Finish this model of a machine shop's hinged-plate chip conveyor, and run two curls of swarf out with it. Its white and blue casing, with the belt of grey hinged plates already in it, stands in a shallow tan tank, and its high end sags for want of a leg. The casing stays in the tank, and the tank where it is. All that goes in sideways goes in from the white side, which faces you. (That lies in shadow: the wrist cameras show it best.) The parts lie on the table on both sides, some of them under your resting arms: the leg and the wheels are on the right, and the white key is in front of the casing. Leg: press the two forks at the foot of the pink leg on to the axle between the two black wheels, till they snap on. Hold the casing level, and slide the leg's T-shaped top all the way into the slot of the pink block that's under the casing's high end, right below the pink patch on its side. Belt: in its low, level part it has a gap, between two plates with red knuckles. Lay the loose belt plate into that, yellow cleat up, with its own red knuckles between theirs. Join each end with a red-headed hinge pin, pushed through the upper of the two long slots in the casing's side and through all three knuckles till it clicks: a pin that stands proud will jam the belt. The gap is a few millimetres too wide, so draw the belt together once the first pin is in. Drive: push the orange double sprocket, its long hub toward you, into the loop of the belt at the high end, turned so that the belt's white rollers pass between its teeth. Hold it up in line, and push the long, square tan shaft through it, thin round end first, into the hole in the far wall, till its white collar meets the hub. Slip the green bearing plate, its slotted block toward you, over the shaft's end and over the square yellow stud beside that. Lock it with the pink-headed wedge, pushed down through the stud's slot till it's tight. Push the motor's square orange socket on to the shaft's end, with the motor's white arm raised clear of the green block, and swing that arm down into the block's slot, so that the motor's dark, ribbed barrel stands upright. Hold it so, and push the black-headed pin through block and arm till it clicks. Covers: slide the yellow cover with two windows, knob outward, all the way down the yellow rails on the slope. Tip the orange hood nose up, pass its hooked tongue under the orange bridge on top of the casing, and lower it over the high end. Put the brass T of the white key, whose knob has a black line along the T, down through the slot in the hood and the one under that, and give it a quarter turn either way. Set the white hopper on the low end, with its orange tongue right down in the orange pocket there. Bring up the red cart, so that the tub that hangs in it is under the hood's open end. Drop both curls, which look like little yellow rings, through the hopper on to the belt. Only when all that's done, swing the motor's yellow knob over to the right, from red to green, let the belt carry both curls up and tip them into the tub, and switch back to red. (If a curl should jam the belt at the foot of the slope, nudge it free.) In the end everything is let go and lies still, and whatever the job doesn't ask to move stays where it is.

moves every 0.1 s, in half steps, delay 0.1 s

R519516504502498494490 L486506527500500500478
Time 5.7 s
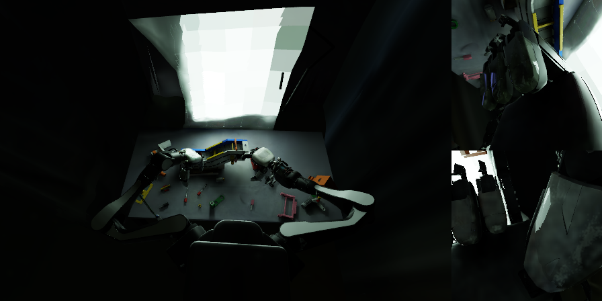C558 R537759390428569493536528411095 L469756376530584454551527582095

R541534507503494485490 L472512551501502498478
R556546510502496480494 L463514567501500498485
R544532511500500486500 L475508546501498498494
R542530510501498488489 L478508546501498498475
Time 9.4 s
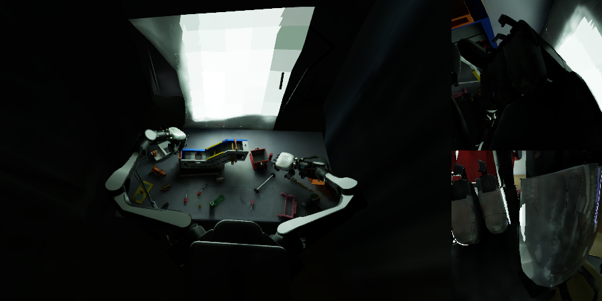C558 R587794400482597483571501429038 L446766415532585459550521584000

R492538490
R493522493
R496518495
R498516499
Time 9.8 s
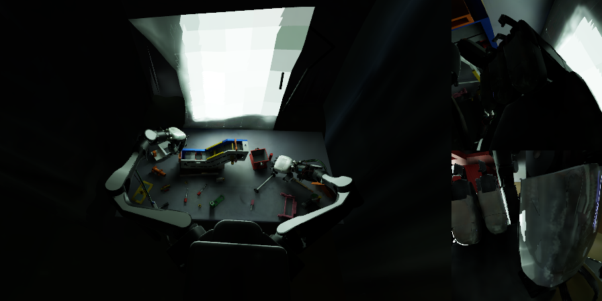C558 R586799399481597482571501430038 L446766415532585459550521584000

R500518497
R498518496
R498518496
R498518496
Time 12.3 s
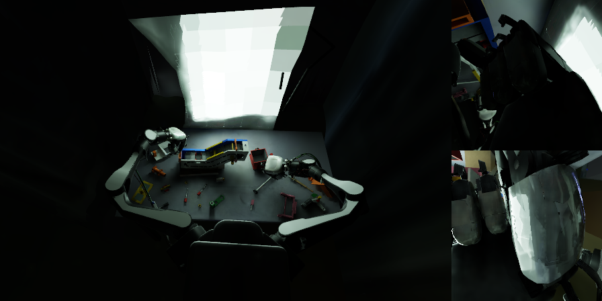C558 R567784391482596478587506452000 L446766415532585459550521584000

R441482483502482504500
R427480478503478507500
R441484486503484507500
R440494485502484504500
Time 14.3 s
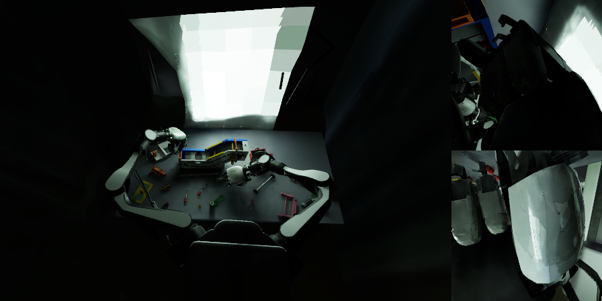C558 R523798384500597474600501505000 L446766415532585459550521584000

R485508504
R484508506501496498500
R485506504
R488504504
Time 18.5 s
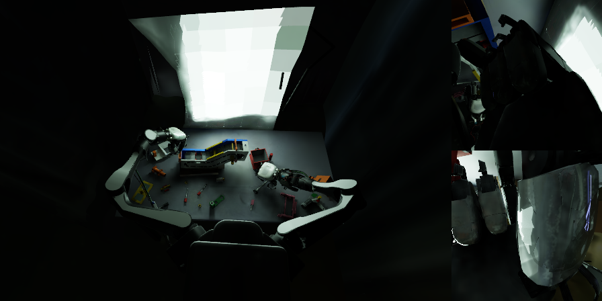C558 R564799388482597483568500426028 L446766415532585459550521584000

R497518498
R497520498
R497518498
R498518496
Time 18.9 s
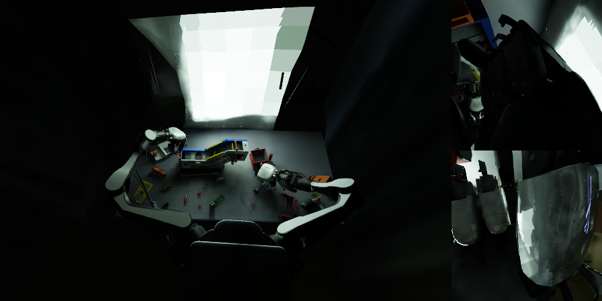C558 R564802388482597483568500426028 L446766415532585459550521584000

R498512496
R498508499497500500470
R500504500498500499470
R499502502500500500484
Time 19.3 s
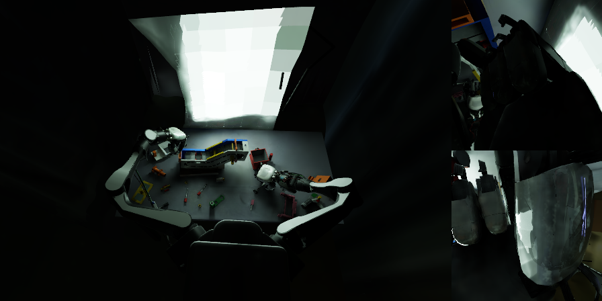C558 R563803387481597482568499426006 L446766415532585459550521584000

hold
hold
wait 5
R500470500
R498438499
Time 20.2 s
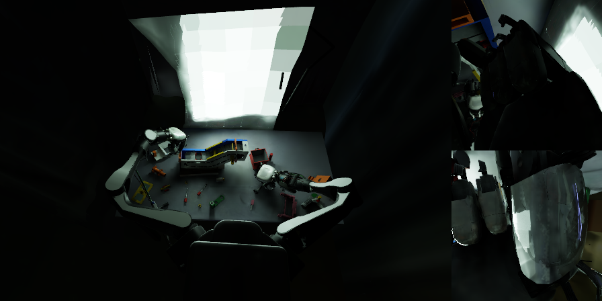C558 R563803387482596481568498427006 L446766415532585459550521584000

R473442501504488501499
R447460499506476502499
R446480497503480502499
R435492491502476504499
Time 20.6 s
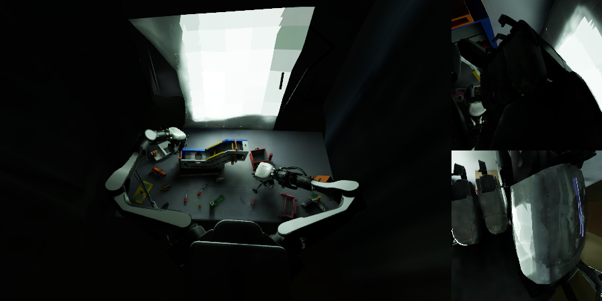C558 R557795386484597481576500435006 L446766415532585459550521584000

R427500486502468504499
R424504483503464507499
R425504482501462508499
R435504484501462506499
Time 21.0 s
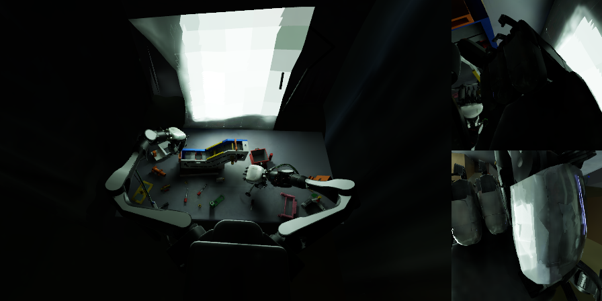C558 R545796382487597478589501455006 L446766415532585459550521584000

R438504488501462506499
R437502493499464504499
R436500497499462504499
R433500505500462503499
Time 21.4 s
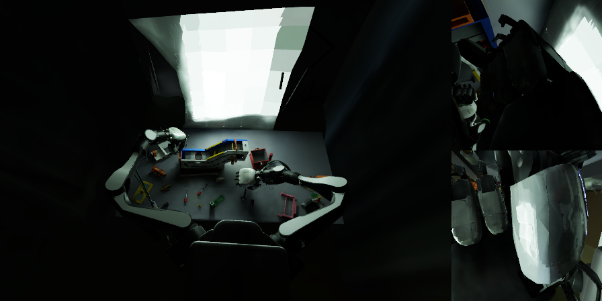C558 R535797380493597475598502479006 L446766415532585459550521584000

R435500509499466502499
R450498509500478503499
R459502510502484501499
R469506513501486498499
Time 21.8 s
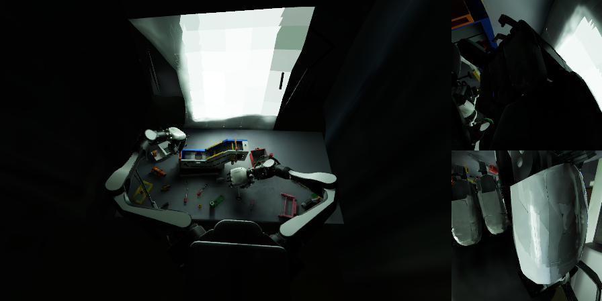C558 R526797381497597474600502496006 L446766415532585459550521584000

R475508514500488497499
R476504513500490500499
R479504510500490500499
R483504507500492500499
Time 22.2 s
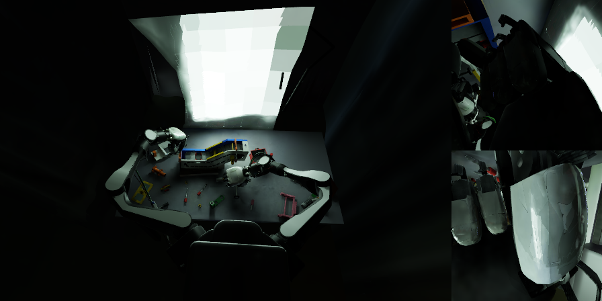C558 R523799384500597475600501503006 L446766415532585459550521584000

R484504509501494498499
R484504509500492497499
R485502507498494499499
R489500505
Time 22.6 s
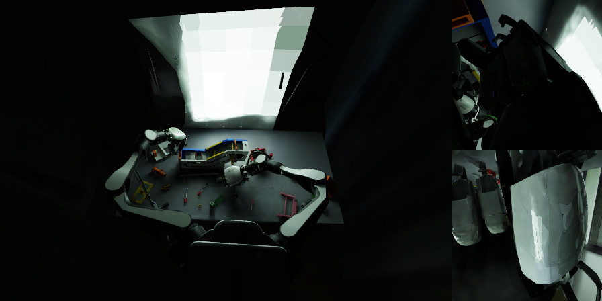C558 R520800385502597474600499507006 L446766415532585459550521584000

R496500502
hold
hold
hold
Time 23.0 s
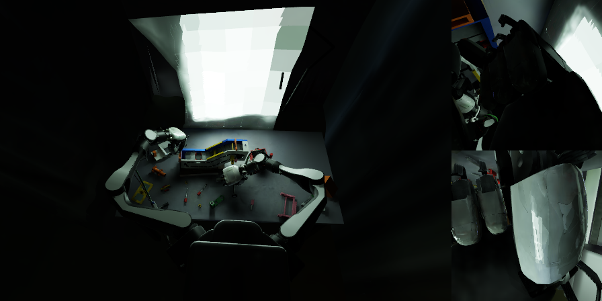C558 R520800386502597474600500507006 L446766415532585459550521584000

hold
R500506500503500500499
R500512500
R501510498503500500499
R500512497503498500499
R498514499
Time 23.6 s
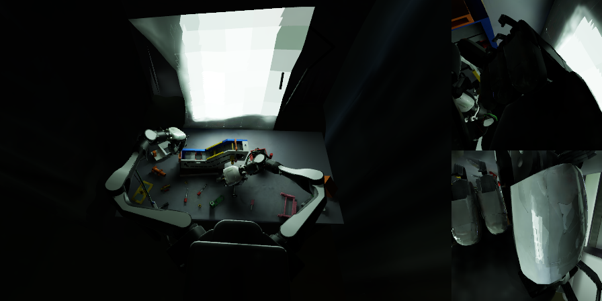C558 R520801386503597477600499508006 L446766415532585459550521584000

R500512497502500501499
R501508498
R503504500
hold
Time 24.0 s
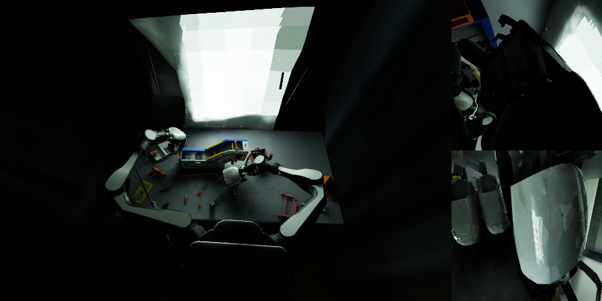C558 R520803386502597478600500508006 L446766415532585459550521584000

hold
R501502498500500500531
R501502498500500500531
R500502500500500500522
R500500500500500500514
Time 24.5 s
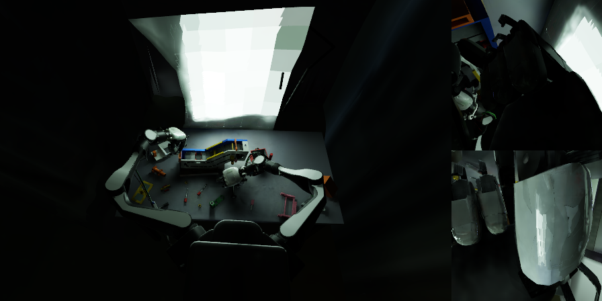C558 R520803386502597477600500508021 L446766415532585459550521584000

R500500500500500500509
R500500500500500500507
R500500500500500500506
R500500500500500500505
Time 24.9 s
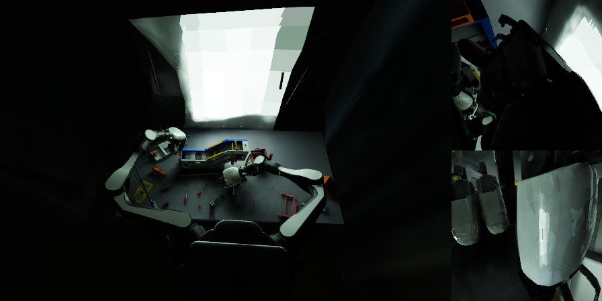C558 R520803386502597477600500508026 L446766415532585459550521584000

R500500500501500498505
hold
hold
R500468503
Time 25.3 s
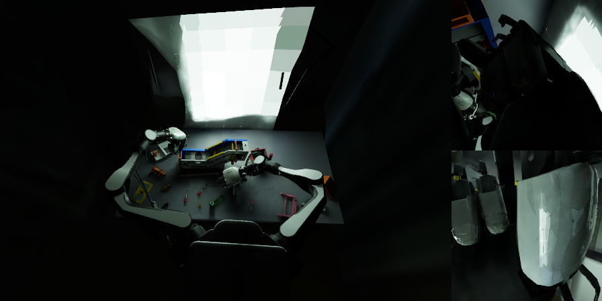C558 R520803386502597477600500508026 L446766415532585459550521584000

R500438503
R523436492501502506500
R548452477503502507500
R568472469500504503500
